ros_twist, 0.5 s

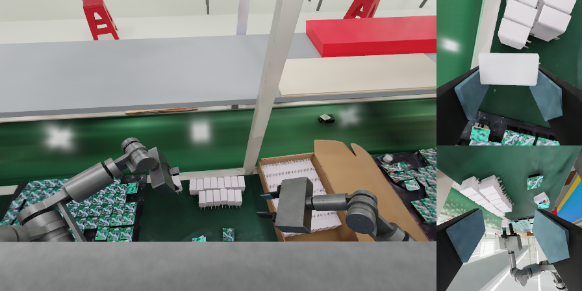R 316 -156 183, 22 68 -70, -95 31 1, 57. L 438 173 103, 8 -24 -97, -94 -35 1, 51. Base. Camera 74 1 851, 59 -1 -81, 0 -100 1

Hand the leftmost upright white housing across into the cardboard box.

right_twist: {linear: {x: -0.007, y: 0.094, z: 0.010}, angular: {x: 0.01, y: 0.00, z: 0.00}}
right_gripper: {position: 0.056}
left_twist: {linear: {x: -0.100, y: -0.105, z: 0.083}, angular: {x: -0.44, y: 0.42, z: 0.67}}
left_gripper: {position: 0.039}
cmd_vel: {linear: {x: 0.000, y: 0.000}, angular: {z: 0.000}}
